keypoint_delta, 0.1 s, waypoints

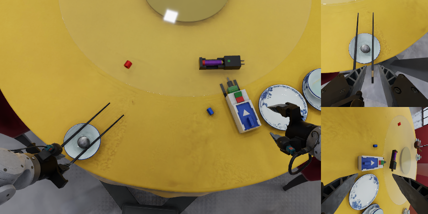R 317 797 221, -37 75 54, -22 -64 74, 82. L -274 841 112, 26 93 26, 71 0 -70, 29. Camera 940, 0 95 31, 100 0 0

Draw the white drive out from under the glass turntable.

R466513544542511482449531435 L500500500503500496497500503
